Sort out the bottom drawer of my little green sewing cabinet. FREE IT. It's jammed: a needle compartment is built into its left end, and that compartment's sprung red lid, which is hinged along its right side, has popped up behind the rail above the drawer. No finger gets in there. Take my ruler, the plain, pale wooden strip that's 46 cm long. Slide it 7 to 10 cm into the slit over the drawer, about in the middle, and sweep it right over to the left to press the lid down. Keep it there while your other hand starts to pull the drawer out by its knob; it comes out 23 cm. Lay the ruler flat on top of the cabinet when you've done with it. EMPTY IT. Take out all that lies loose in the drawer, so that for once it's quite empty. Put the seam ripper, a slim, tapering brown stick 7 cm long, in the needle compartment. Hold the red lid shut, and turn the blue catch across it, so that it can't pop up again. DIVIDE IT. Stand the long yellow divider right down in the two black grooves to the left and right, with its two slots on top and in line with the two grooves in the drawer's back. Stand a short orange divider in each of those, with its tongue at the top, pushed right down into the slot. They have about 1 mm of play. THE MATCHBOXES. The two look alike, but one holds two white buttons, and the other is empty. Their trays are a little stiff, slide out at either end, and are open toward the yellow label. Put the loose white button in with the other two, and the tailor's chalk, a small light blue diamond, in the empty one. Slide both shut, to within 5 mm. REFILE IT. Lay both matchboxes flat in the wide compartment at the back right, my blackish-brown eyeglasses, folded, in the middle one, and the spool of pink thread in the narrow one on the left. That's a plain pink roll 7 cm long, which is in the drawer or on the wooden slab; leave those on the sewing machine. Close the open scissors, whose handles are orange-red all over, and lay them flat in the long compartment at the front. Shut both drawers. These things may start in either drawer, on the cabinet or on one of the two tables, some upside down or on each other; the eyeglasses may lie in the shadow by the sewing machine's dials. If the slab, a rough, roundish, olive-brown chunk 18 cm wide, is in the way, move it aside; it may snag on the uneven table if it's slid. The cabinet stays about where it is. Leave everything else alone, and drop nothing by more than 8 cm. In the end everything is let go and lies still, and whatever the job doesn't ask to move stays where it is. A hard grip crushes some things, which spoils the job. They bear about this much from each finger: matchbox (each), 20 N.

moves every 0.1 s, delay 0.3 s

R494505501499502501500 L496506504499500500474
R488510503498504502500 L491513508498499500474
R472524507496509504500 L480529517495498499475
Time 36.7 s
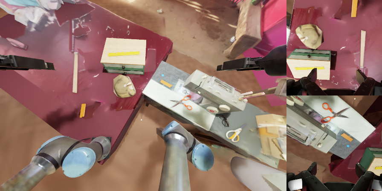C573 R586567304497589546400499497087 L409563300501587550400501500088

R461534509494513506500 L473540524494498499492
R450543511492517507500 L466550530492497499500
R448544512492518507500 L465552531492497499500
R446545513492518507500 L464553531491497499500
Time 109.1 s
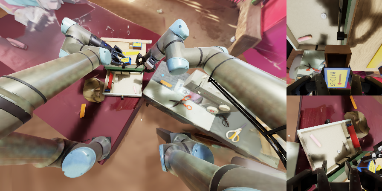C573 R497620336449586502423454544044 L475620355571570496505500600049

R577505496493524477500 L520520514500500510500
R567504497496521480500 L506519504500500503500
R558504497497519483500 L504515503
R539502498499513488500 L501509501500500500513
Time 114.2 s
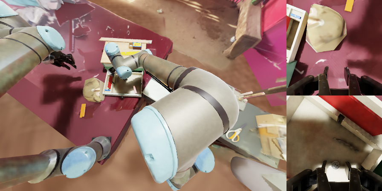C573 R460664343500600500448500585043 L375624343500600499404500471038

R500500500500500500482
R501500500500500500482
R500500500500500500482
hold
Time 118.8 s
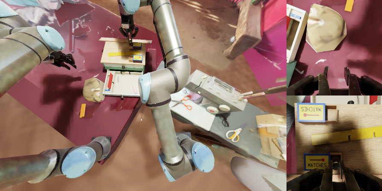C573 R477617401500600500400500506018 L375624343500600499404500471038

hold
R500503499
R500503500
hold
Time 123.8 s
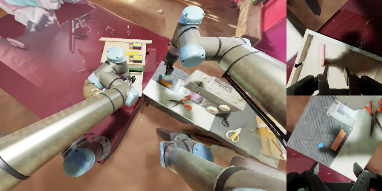C573 R545623336500600500501500400079 L477650318500600499404500471038

L500510501
L500505500
hold
hold
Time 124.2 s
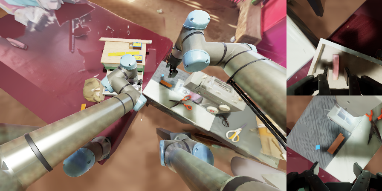C573 R546624334500600501506501400079 L484656317500600499404500471038

L501505500
L501510500
L501514500
L500514500
L500513500
L500511500
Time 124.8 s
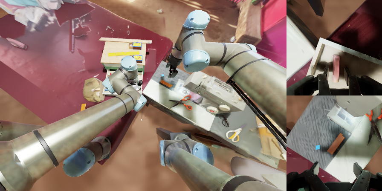C573 R546624334500600501506501400079 L484659317500600500404500471038

L500506500500500500462
L500503500500500500462
L500501500500500500463
L500501500500500500480
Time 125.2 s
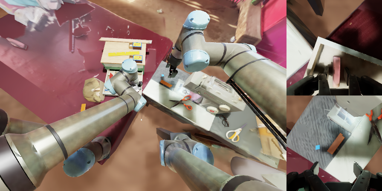C573 R546624334500600500506500400079 L485663317500600499404500471038

L500500499500500500484
L500500499500500500484
L500500499500500500484
hold
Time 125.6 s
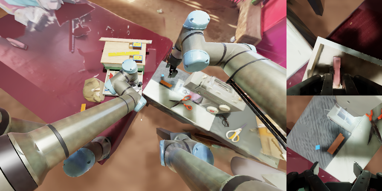C573 R546624334500600500506500400079 L484663317500600500404500471017

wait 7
L500497500
L500493500
L500489500
L501487501
L501480501
L501473501
L500453502
L500440502
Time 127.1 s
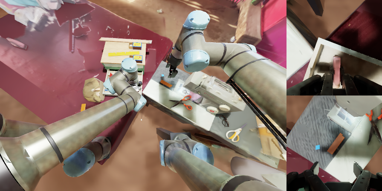C573 R546624334500600500506500400079 L484659316500600499404500471017

L490435515500502500490
L481441527500503500490
L468458544500505500490
L463471551501506499490
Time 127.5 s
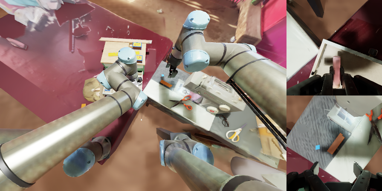C573 R546624334500600500506500400079 L484640318500600499404500471017

L458486557501507500490
L457491557500507500490
L457495558500507500490
L457495558500507500490
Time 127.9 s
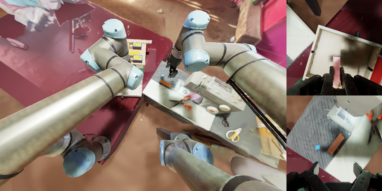C573 R546624334500600500506500400079 L473629333500600500403500477017

L457495557500507500490
L457494557500507500490
L456495557500507500490
L457495558500508500490
